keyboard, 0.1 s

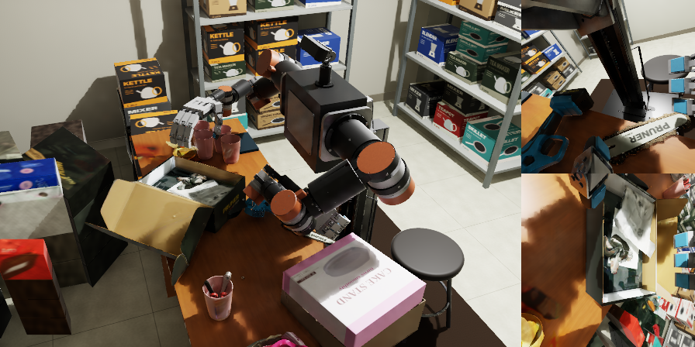R -243 1054 1811, 0 99 -16, 87 7 49, 126, tips -101 -38 149, -153 -186 136, -125 -205 133, -97 -224 130. L 198 1201 1458, 0 45 89, 98 18 -9, 118, tips -104 44 145, -144 185 138, -112 197 138, -81 211 136. Camera 1305, 0 56 83, 100 0 0

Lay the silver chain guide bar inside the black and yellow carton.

R> z2 L> d5 r5 s11 k5 q2 l3 x8
